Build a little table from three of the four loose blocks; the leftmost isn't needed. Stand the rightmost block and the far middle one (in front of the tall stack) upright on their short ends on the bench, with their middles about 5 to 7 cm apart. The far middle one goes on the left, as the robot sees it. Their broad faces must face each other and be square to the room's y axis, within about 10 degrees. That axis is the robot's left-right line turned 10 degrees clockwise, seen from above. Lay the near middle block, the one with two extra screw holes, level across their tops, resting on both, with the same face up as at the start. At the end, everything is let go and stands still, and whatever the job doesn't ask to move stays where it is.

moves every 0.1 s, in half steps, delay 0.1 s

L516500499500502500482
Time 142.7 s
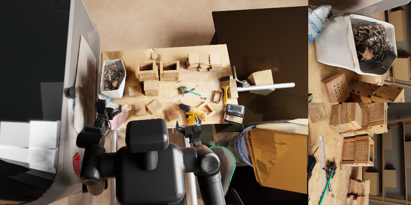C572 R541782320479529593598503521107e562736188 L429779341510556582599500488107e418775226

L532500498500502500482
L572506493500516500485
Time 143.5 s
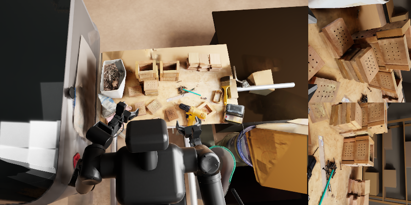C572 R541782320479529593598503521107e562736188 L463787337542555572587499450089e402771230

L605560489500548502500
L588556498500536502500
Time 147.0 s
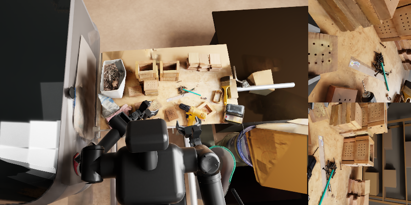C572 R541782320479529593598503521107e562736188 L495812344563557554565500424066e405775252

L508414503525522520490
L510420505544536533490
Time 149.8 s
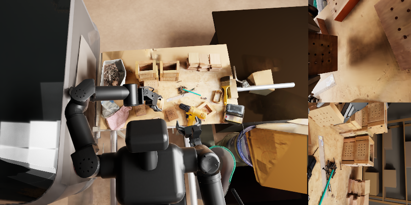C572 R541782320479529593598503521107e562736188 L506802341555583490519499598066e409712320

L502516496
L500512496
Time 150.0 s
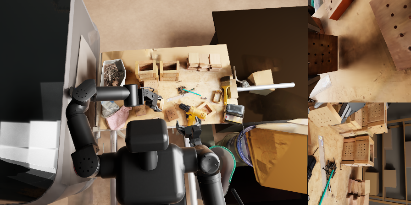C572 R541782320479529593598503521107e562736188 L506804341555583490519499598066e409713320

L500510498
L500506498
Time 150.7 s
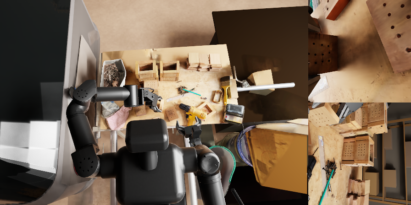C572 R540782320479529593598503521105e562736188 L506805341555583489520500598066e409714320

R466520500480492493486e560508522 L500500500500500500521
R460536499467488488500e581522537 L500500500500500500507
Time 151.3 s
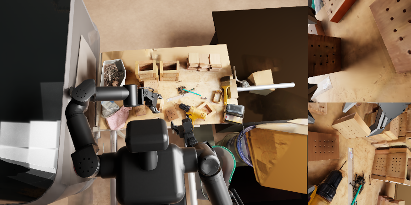C572 R531796318476559577595500530088e573746198 L505802340555583489520500598088e407712319

R479530517492496497500e517544549 L428416475
R487518517 L411434458
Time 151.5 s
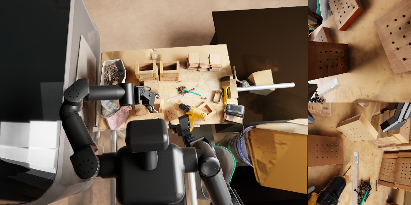C572 R528800320476564573595500532088e574752203 L500793338555582488520500598088e401706317

R495512508 L413462452
R498504502 L425476457
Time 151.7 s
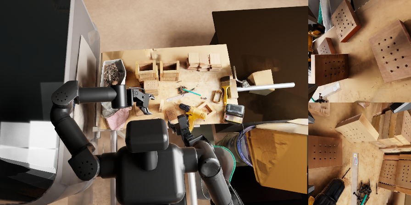C572 R528801321475564573594500533088e575754206 L491788333555582489520500598088e392702313

L448490469
L465494480
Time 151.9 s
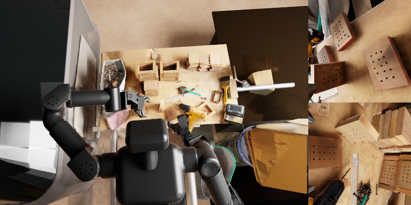C572 R527802321475564573594500533088e575754206 L485786329556582489520500598088e386701308

Re512498505 L483496491
Re512498505 L492498499
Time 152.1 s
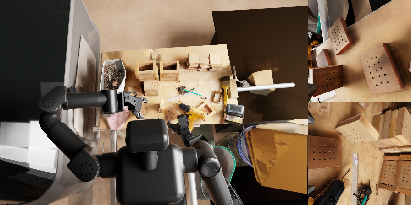C572 R527802321475564573594500533088e576754206 L482786328556582489520500598088e384700306

hold
hold
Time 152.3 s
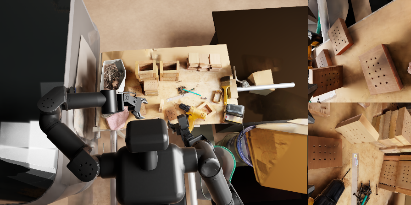C572 R527802321475564573594500533088e577754207 L482786327556582489520500598088e383700306

hold
R495504512500500500488
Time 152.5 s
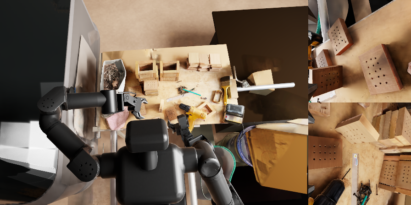C572 R527802321475564573594500533088e577754207 L482786327556582489520500598088e383700306

R490506525500500500488
R479522542500500500491
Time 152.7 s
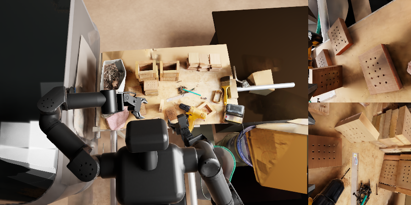C572 R527802323475564573594499533083e576755208 L482786328555583489520500598088e383700306

R474536554
R481544539
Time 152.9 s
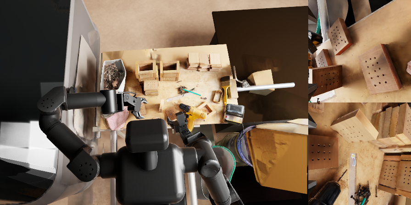C572 R525805327475564572594499533077e575760212 L482786328555583489520500598088e383700306

R490546523
R494538506
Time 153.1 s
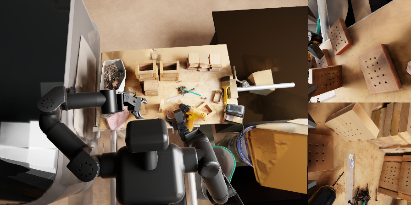C572 R524809331475564573595499533077e573763216 L482786328555583489520500598088e383700306

R496526500e513500509
R498510498e513498507
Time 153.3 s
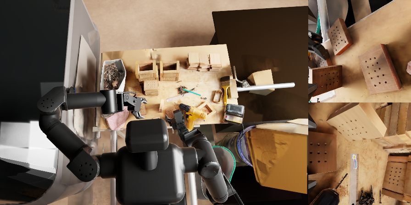C572 R523813331475564573595499533077e573763217 L482786328555583489520500598088e383700306

R498504498
hold
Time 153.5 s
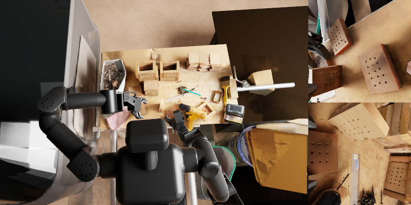C572 R524814331475564573594499533077e575763217 L482786328555583489520500598088e383700306

hold
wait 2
R498500498500500500460
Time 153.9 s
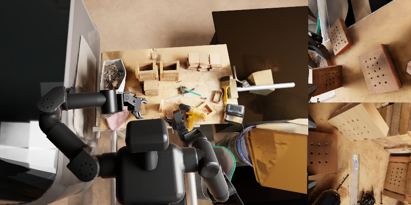C572 R523814331475564573594499533077e575763218 L482786328555583489520500598088e383700306

R500500500500500500460
R500500500500500502460
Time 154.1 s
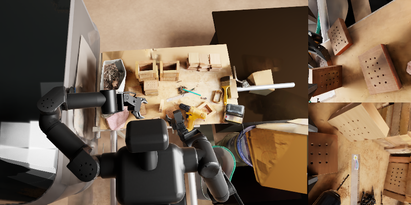C572 R523814331475564573594499533066e575763218 L482786328555583489520500598088e383700306

R500500500500500500460
R502500500500500500460
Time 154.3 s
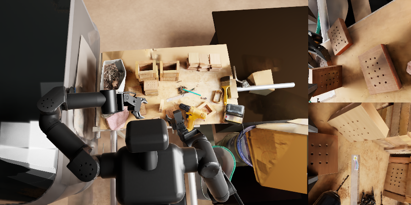C572 R523814331475564573594500533066e575763218 L482786328555583489520500598088e383700306

R502500500500500500460
R502486500
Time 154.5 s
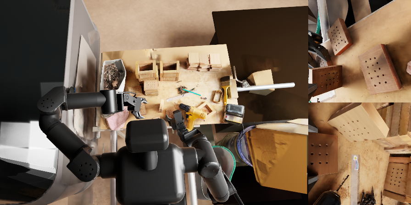C572 R523814331475564573594500533066e575763218 L482786328555583489520500598088e383700306

R504470498
R506434502512488493490
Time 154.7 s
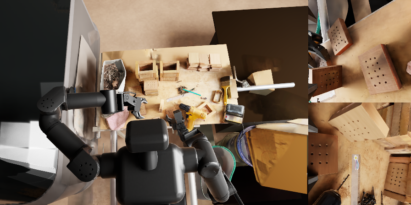C572 R523813331475565572594500533066e575763217 L482786328555583489520500598088e383700306

R510412501521478485490
R508422501536460469490
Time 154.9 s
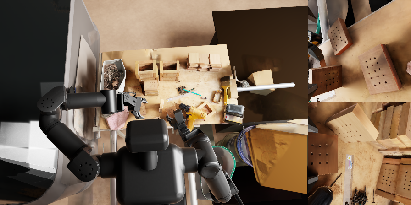C572 R524806331473562574593495538066e579761218 L482786328555583489520500598088e383700306

R502442502547446459490
R498468494547438455490
